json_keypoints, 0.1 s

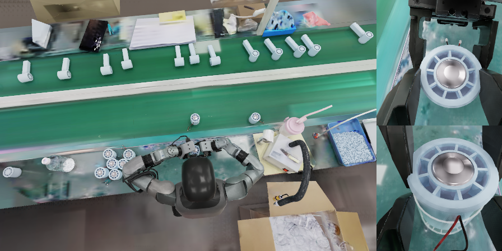R 207 -7 53, -10 86 -51, 99 11 0, 55. L 206 0 90, 12 -76 -64, -98 -18 4, 47. Camera 25 45 1111, 30 -2 -95, -8 -100 0
{"right": {"points": [218.9, -110.0, 113.4, 170.3, -11.2, 52.9, 244.5, -3.1, 52.6]}, "left": {"points": [191.9, 91.4, 166.5, 173.3, -6.1, 91.2, 239.3, 6.3, 88.8]}}

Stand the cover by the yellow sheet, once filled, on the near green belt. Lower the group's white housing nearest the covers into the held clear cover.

{"right": {"points": [218.9, -110.1, 113.4, 176.2, -10.7, 52.8, 238.5, -3.8, 52.6]}, "left": {"points": [193.3, 92.5, 161.9, 180.9, -3.2, 85.7, 233.5, 6.5, 83.7]}}
